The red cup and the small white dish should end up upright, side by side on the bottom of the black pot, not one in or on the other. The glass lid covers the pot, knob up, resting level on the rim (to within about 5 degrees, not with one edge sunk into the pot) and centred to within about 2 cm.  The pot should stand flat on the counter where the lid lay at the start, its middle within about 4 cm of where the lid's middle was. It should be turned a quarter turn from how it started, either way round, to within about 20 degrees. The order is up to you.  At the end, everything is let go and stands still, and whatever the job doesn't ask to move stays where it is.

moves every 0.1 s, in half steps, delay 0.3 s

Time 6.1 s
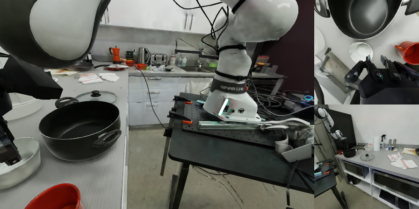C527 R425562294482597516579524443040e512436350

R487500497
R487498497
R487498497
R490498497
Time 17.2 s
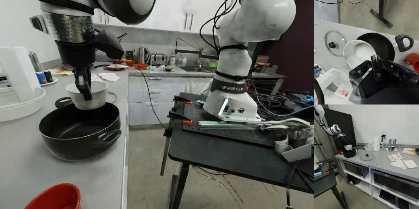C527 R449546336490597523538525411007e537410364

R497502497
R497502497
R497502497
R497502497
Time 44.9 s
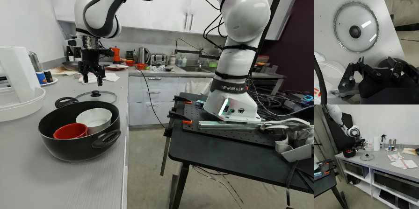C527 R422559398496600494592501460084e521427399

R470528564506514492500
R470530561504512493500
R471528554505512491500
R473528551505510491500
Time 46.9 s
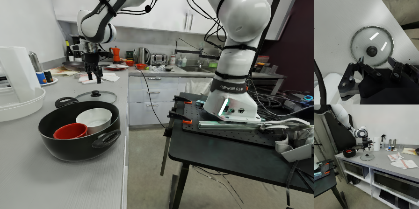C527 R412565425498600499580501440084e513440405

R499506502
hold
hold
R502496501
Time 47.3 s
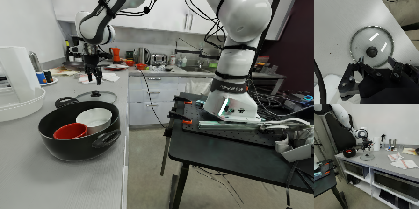C527 R412566425500600500581500441084e512441405

hold
hold
hold
hold
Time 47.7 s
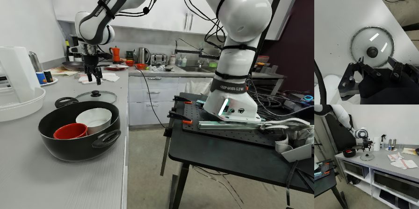C527 R411567425500600500581500441084e512442404

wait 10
R501508498
R497518497
R494538498
R490552497
R486556498
R482558500
R478554505
R475548508
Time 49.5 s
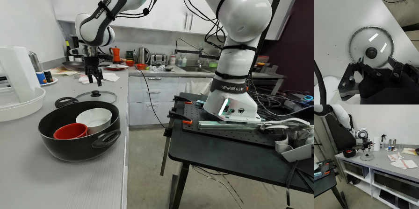C527 R413569425502600500581499441084e511443405

R475542508
R475538508
R475532508
R475532508
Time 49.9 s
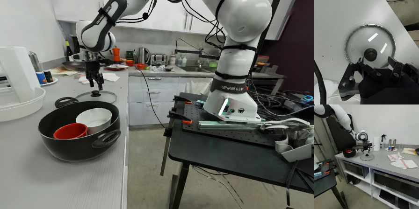C527 R414575424502600500581498441084e510445405

R475532508
R475534508
R475530508
R475524508
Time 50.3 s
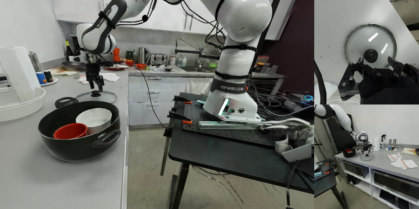C527 R414578424502600499581498441084e509447406

R475520508
R475518508
R475518508
R478518508
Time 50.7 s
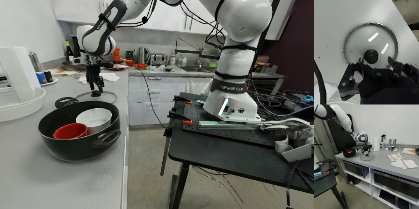C527 R413579424502600499581498441084e508448406

R481516507
R486514504
R492506504
R496500502
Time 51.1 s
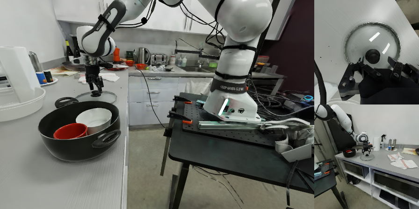C527 R412580425501600500581499441084e508449406

hold
R503496500
R504496498
R504498498
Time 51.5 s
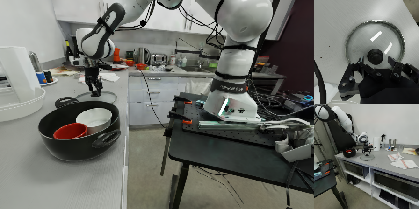C527 R410582425500600500581500441084e507452405

R504498498
R504498498
R504498498
R504498498
R504498498
R504498498
R504498498
R506498499
R506498499
R506498499
R504498498
R504496498
R503496500
R503496500
R503496500
hold
R502498501498500499460
R502500501498500499460
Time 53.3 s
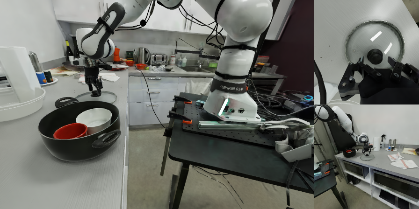C527 R410582425500600500581500441084e507451405

R502500501498500499460
R500502500498500499460
R500500500498500499460
R499500502500500500460
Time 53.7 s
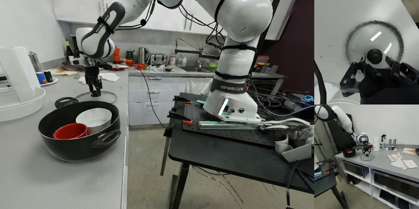C527 R410581425500600501581500441067e507451405

R497500500500500500460
R497500500500500500460
R497500500500500500460
hold
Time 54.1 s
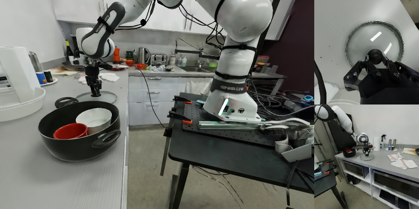C527 R411581425500600500581500441046e507451405

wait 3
R498486499
R500472497
R502434488
R505396478
R509358461
R518336447
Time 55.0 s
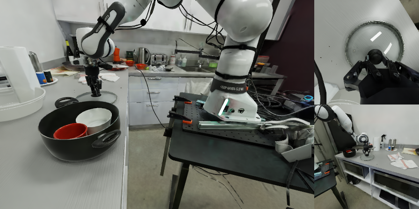C527 R411581425501600500581500441046e507450405

R528330435499504502490
R536334431499506502490
R543368424499506502490
R545400418499506502490
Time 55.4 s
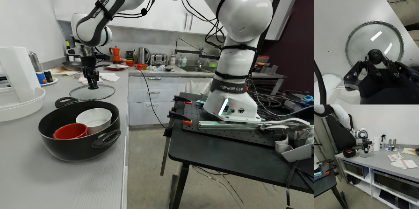C527 R410565421501600501582500442046e511442402

R543432424
R542460418499506502490
R541474414500506503490
R539482407499506504490
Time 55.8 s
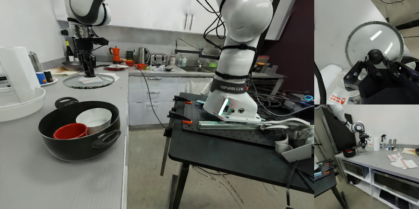C527 R414547411501600500581499442046e518429397

R525482430499506507490
R522480430499506507490
R522478427499506510490
R524480416499506510490
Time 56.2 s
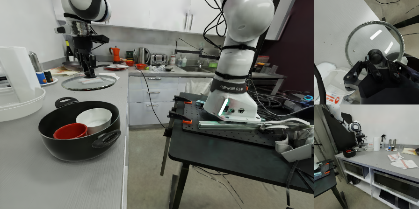C527 R420546399504600500581497441046e522424393

R518478432499506510490
R520478426499506510490
R520478423499506510490
R523478413498506509490
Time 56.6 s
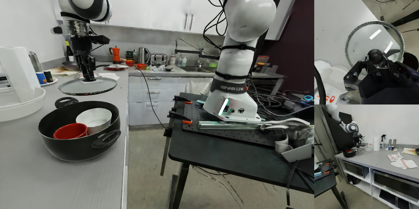C527 R424547388504600500580497441046e524421389

R517478430498506509490
R518478426498506509490
R519478424499508510490
R522480414499508510490
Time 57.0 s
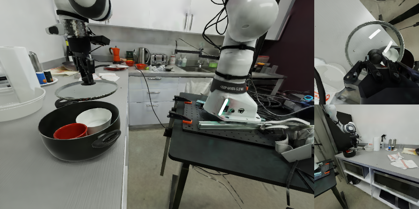C527 R428547377504600501580497440046e525419385

R517478430499506510490
R516478428499506510490
R518478426499506510490
R518480419498506509490
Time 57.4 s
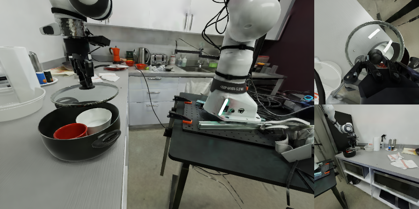C527 R432547366504600501579497439046e527417382

R514480433498506509490
R511480437498504509490
R508480447498506512490
R505482450498506512490
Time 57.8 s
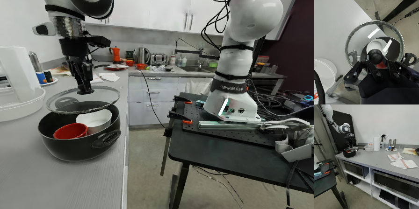C527 R436548356505600501579497439046e528416378

R504482454499506510490
R502480460498504509490
R499480467499504510490
R495478475499504510490
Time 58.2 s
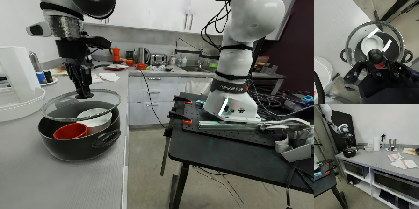C527 R439548348504600501578497438046e528415376

R495480478499504510490
R494482479499504510490
R495484478499504510490
R495486478499502510490
